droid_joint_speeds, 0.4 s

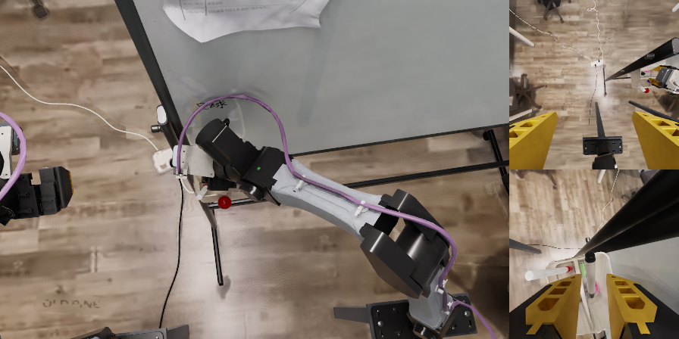R joints 48 120 87 -20 -2 -36, 359 89 1021, 39 47 -79, 92 -19 35, 29. L joints 12 78 98 -84 7 11, 277 348 1244, 45 -2 -89, -2 -100 2, 93. Camera 61 23 1914, 29 -3 -96, -11 -99 0

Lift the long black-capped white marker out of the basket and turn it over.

[0.01, 0.04, 0.03, 0.00, 0.00, 0.00, 0.79, 0.00, 0.00, 0.00, 0.00, 0.00, 0.00, 0.00]
